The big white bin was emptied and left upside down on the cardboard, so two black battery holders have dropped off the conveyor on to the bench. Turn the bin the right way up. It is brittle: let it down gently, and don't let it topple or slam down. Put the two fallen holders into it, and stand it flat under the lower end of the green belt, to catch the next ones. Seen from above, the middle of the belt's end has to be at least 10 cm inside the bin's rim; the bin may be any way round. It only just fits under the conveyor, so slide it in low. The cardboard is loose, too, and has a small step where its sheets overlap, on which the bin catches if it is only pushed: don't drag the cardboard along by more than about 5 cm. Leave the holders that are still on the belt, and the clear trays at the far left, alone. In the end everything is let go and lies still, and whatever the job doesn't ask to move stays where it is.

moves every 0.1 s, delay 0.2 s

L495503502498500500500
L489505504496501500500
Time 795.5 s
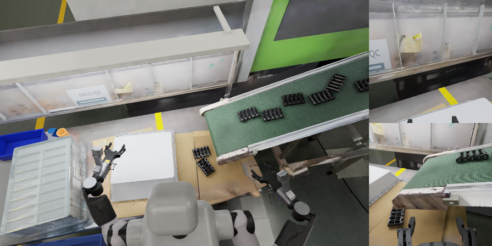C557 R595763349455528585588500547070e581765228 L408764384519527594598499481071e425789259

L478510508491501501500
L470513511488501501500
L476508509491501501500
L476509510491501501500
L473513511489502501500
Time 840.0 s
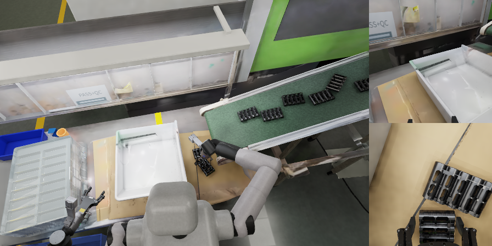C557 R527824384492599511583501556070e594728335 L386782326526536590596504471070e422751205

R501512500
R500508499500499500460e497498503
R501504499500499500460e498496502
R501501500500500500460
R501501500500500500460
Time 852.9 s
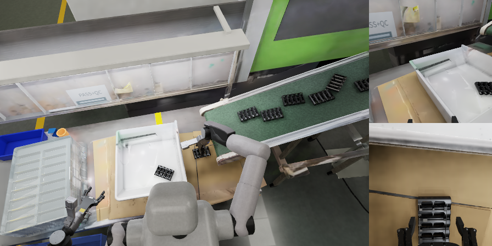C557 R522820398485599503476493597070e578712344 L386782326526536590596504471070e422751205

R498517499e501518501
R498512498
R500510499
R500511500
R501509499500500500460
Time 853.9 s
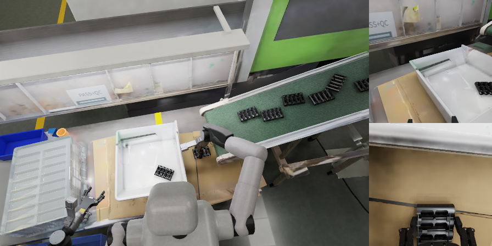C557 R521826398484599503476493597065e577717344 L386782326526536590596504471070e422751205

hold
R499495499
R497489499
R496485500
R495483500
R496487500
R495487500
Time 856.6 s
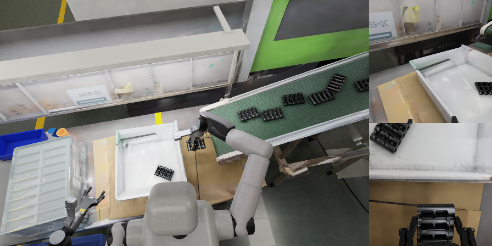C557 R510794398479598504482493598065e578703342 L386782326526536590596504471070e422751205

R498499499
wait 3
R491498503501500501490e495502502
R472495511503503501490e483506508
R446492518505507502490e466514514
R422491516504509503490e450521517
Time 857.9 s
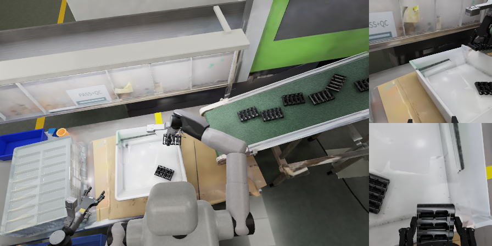C557 R466788403474596513506488599065e552714349 L386782326526536590596504471070e422751205

R483502492498502502490e488507499
R497501499
hold
R502501501
R502501501
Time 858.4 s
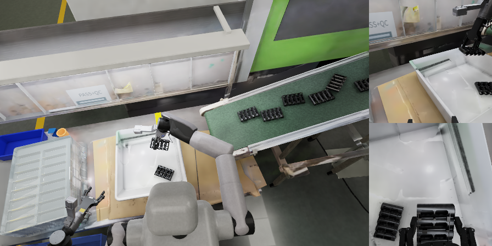C557 R456789398472595510511493599065e542719349 L386782326526536590596504471070e422751205

hold
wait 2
R500517502e496509499
R499554504e491532497
R500585499e487550493
R500578490e489545492
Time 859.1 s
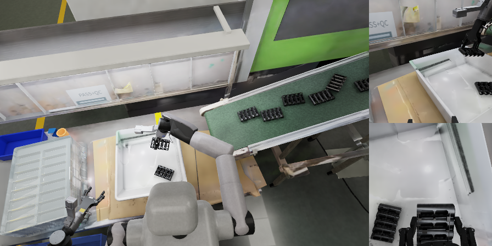C557 R456793400471595511511492599065e542722348 L386782326526536590596504471070e422751205

R500541490e493523495
R499511496
hold
hold
R498499500
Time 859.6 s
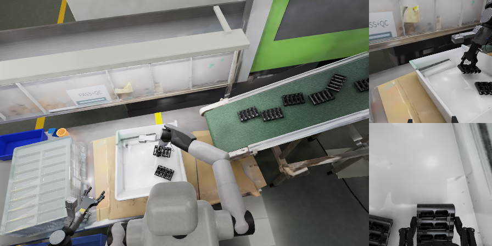C557 R457816398472595510511493599065e540735346 L386782326526536590596504471070e422751205

R498499500
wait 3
R500506500
R500511500
R501510499
R500509499
R500510500
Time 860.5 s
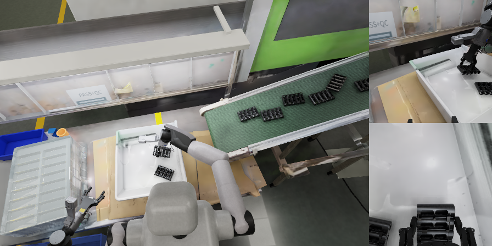C557 R456818398471595510511493599065e539736346 L386782326526536590596504471070e422751205

R500510499
R501506499500500499514
R500503500500500499506
R500501500500500500506
hold
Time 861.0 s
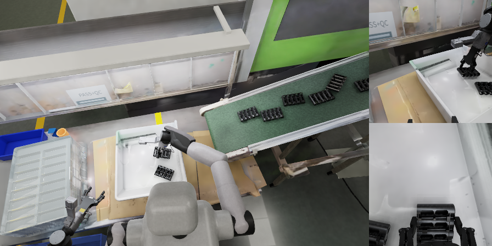C557 R456821398472595510511493599067e538737346 L386782326526536590596504471070e422751205

hold
R502501501
hold
R501494500
R500488499
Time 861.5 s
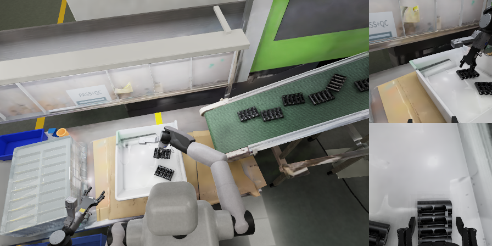C557 R456821398472595510511493599070e538737346 L386782326526536590596504471070e422751205

R499484500
R500484500
R500483499
R500483500
R500489500
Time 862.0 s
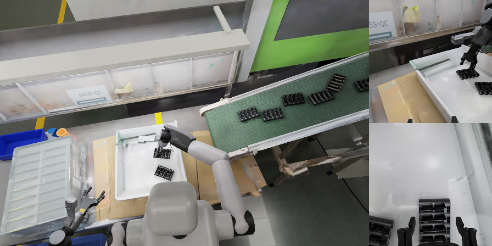C557 R456816398472595510511493599070e539735346 L386782326526536590596504471070e422751205

R500496501
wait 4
R499499499e500500500
R497499498499500502500e502501500
R493499496499501505500e506503500
R491498496500502508500e511505501
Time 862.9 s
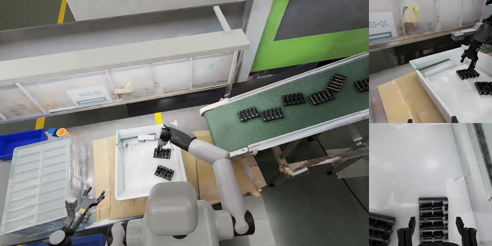C557 R455812397471595510511493599070e541734347 L386782326526536590596504471070e422751205

R490497495500502509500e515507500
R488495494499503511500e517508500
R486492493499505514500e520509499
R488489494499507515500e524510499
R491485494498508515500e526511497
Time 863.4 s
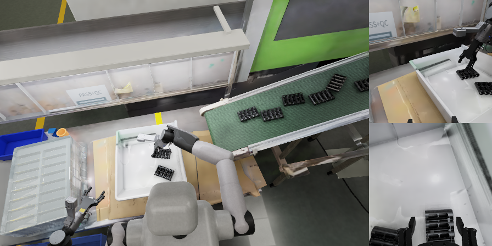C557 R448809395454588511517497598070e547736347 L386782326526536590596504471070e422751205

R493482495497510516500e527512496
R496479497497513516500e529512495
R502478498496515515500e531512493
R508476498495516515500e532511492
R515477499494517514500e534511490
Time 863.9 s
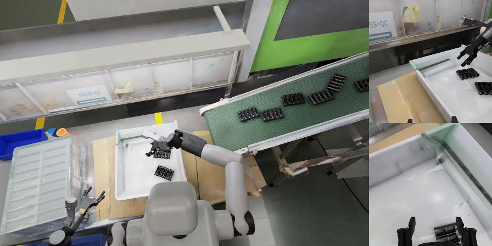C557 R444800393436574518534507594070e559741345 L386782326526536590596504471070e422751205

R522479499493519512500e533510488
R527482498492520509500e533509487
R532485494491519507500e532508485
R536489491489519505500e532507484
R540495487488518503500e531506483
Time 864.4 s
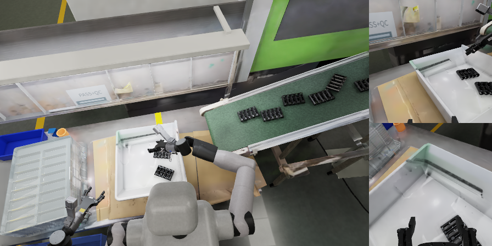C557 R453789393430563533560528575070e574746340 L386782326526536590596504471070e422751205

R542499483488517501500e530504482
R544503478488516498500e528503482
R544505473487514496500e526502482
R542506469487512495500e524500482
R541507467488511494500e523499483
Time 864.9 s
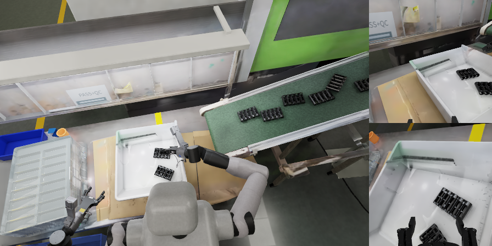C557 R476788383442572538580542542070e590748331 L386782326526536590596504471070e422751205

R539508466489509494500e520499483
R536508466489507493500e518498484
R533507468490506493500e515498487
R527505472492504494500e512498489
R522505476494503494500e510498491
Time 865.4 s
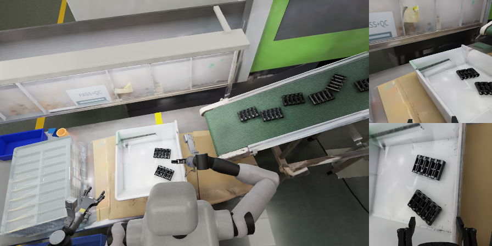C557 R494792366456585530590539520070e599747324 L386782326526536590596504471070e422751205

R517503482496502496500e507498493
R510501489498501498500e505499495
R506501497e502499498
R502501499
hold
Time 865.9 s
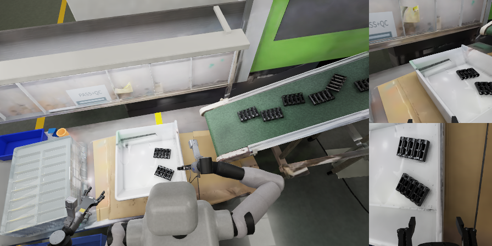C557 R501793358462589526593535515070e602747321 L386782326526536590596504471070e422751205

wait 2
R499505501500500500494
R496511503500500500494
R495514503499500499495
R494514502499500500488e495499506
R494513502500500500489e496497506
R496512504500500499492
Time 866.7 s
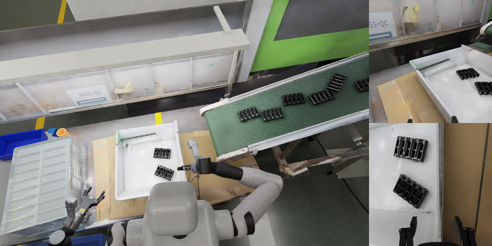C557 R499798359462589525593535515061e601748322 L386782326526536590596504471070e422751205

R494511504
R494510503
R495510501500500500493
R496510501500500500493
R496509501499500500495e498498504
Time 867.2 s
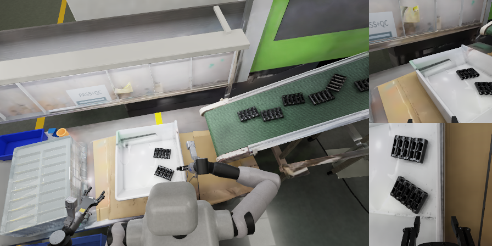C557 R497803361463589526593534515051e599748323 L386782326526536590596504471070e422751205

R496508501e498496504
R497505502
R497504502
R498502501500500501460
R499501500500500501460
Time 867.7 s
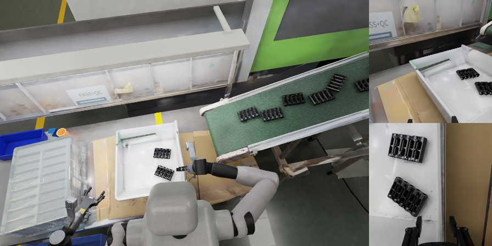C557 R496807362463590525593534514047e598748324 L386782326526536590596504471070e422751205

R500500500500500500465
R499499500500500500485
R499499500500500500485
R499499500500499500485
R500493500501499499490
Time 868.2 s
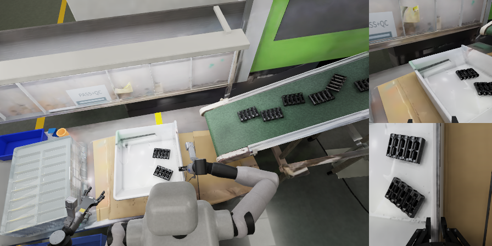C557 R496807362463590525593534514016e598748325 L386782326526536590596504471070e422751205

R501488500501500498490
R501485501501500497490
R500484502
R500489502
R499494502e500493504
R500498501e500494504
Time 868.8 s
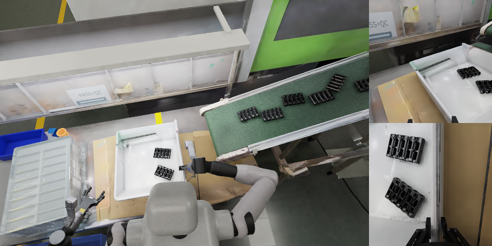C557 R497803362467591525594531514016e597747326 L386782326526536590596504471070e422751205

R500498501
hold
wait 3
R506499500
R512500499500500499490
R516500498
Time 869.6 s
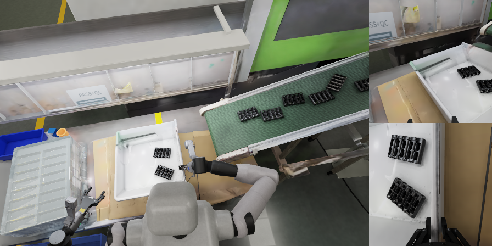C557 R497802362466590526594531515016e598745326 L386782326526536590596504471070e422751205

R516501498500501499490
R515501498
R515501498
R516501498
R516502498500501500490e513489490
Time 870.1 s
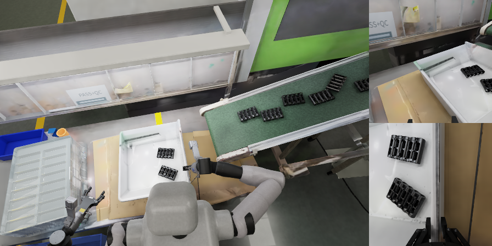C557 R504801361467591526594530514016e604742322 L386782326526536590596504471070e422751205

R517502498e513488490
R518501499500502499490
R518501499
R517501498
R517501498
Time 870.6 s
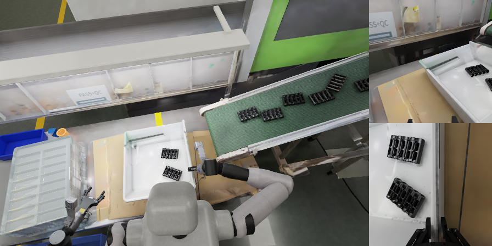C557 R511801359467591526594531513016e609738316 L386782326526536590596504471070e422751205

R517501498
R517501498
R517502498500502499490
R517502498
R518502499
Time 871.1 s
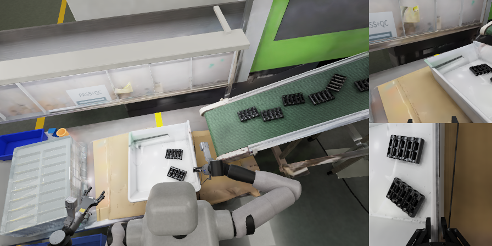C557 R519801358467591527594531512016e614734310 L386782326526536590596504471070e422751205

R518501499
R518501498
R517501498500502500490
R517502498
R518502498
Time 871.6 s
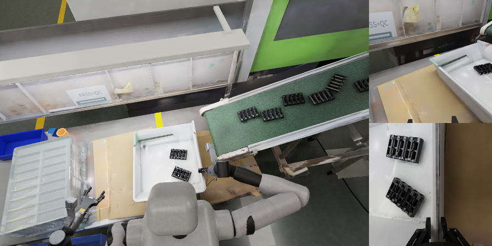C557 R525801357467591527594531511016e618731303 L386782326526536590596504471070e422751205

R518502498
R518501498
R518501498
R518501498500502499490
R517502498
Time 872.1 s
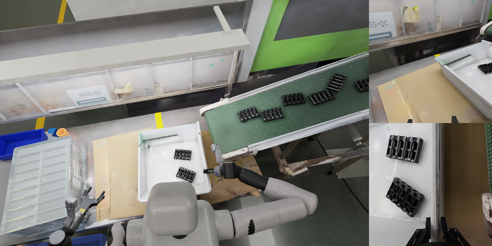C557 R533801356467590528594531511016e621726296 L386782326526536590596504471070e422751205

R517502498
R518502499499501498490
R518502500500502497490
R519502502500502497490
R519502502
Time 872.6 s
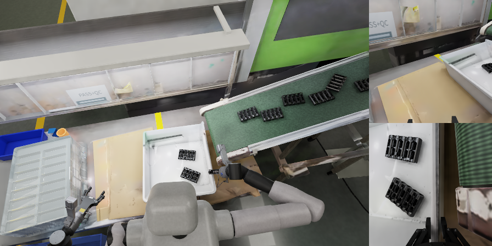C557 R540801355469591528595530510016e623722289 L386782326526536590596504471070e422751205

R519502503500502498490
R520502503501502497490
R520502503501502497490
R518503502500502497490
R518503502500502497490
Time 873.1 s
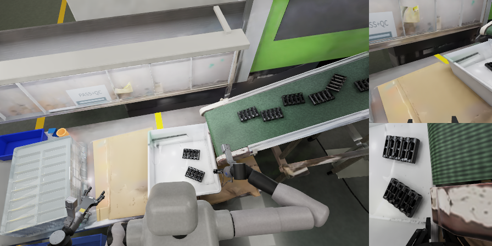C557 R548801356472591530596527509016e624719284 L386782326526536590596504471070e422751205

R519502503500501497490
R520502504500502497490
R520502505500502496490
R520502505500502496490
R520501505501502497490
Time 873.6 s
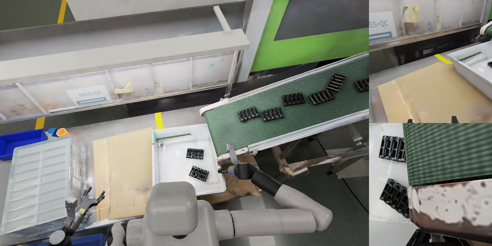C557 R554801357475592531597523508016e624717281 L386782326526536590596504471070e422751205

R520501505501502497490
R519501504500502497490
R519502504500502496490
R520501505501502496490
R520501504501502497490
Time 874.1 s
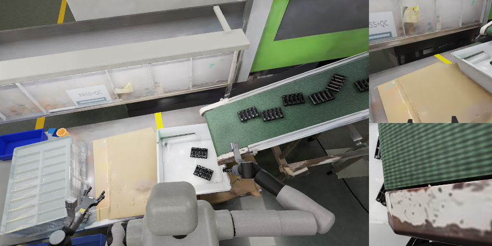C557 R561802359480593532598519506016e624716279 L386782326526536590596504471070e422751205

R520501504501502497490
R520502504500502496490
R520502504500502496490
R520501504501502497490
R518501503501502497490
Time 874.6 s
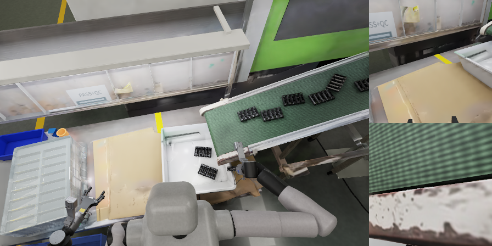C557 R570802361485593533599514505016e624714277 L386782326526536590596504471070e422751205

R514501502
R513502502
R514503502500501498490
R514503502
R513503501500502498490
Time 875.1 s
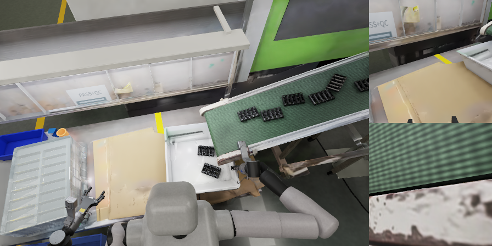C557 R575802363488593535599511504016e624714275 L386782326526536590596504471070e422751205

R513503501
R512503501
R511503501500501498490
R511502501
R510502500
